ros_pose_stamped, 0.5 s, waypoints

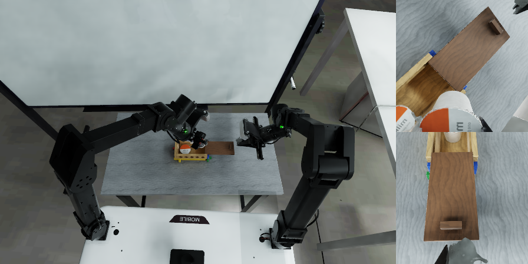R 325 -183 52, -1 74 -67, 100 2 1, 0. L 300 -16 94, 10 -47 -88, -58 -74 33, 43. Camera -86 -24 817, 51 1 -86, 4 -100 1
right_pose: {position: {x: 0.3252, y: -0.1828, z: 0.0522}, orientation: {x: -0.639, y: -0.654, z: -0.285, w: 0.288}}
right_gripper: {position: 0.0000}
left_pose: {position: {x: 0.3003, y: -0.0165, z: 0.0945}, orientation: {x: 0.926, y: -0.285, z: 0.118, w: 0.217}}
left_gripper: {position: 0.0427}

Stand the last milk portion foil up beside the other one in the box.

right_pose: {position: {x: 0.3220, y: -0.1826, z: 0.0528}, orientation: {x: -0.642, y: -0.646, z: -0.288, w: 0.296}}
left_pose: {position: {x: 0.3142, y: -0.0139, z: 0.0625}, orientation: {x: 0.968, y: -0.250, z: -0.002, w: 0.006}}
left_gripper: {position: 0.0380}
